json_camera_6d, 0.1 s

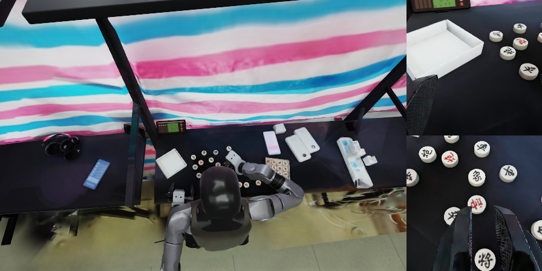R 107 133 1034, -59 -11 80, 61 -70 36, 16. L -96 233 1003, 8 -70 71, 100 8 -3, 82. Camera 1071, -2 -47 -88
{"right": {"position": [0.107, 0.133, 1.034], "rotation": [-0.525, -0.704, -0.478, 0.615, -0.703, 0.359], "gripper": 0.016}, "left": {"position": [-0.096, 0.233, 1.003], "rotation": [0.036, -0.708, -0.706, 0.996, 0.081, -0.030], "gripper": 0.082}}

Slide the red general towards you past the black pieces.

{"right": {"position": [0.101, 0.134, 1.044], "rotation": [-0.560, -0.720, -0.410, 0.622, -0.692, 0.367], "gripper": 0.015}, "left": {"position": [-0.096, 0.233, 1.004], "rotation": [0.037, -0.708, -0.705, 0.996, 0.081, -0.030], "gripper": 0.082}}
